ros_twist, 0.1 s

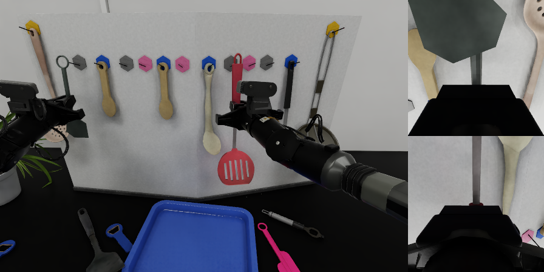R 528 -126 381, 98 18 4, -18 98 1, 21. L 573 331 389, 97 -14 19, 15 99 -1, 11. Camera 1 -12 549, 90 -4 -43, -5 -100 0

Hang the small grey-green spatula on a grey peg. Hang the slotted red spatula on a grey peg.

right_twist: {linear: {x: 0.000, y: -0.003, z: 0.005}, angular: {x: 0.00, y: 0.00, z: 0.00}}
right_gripper: {position: 0.000}
left_twist: {linear: {x: 0.033, y: -0.001, z: -0.008}, angular: {x: 0.00, y: 0.00, z: 0.00}}
left_gripper: {position: 0.000}
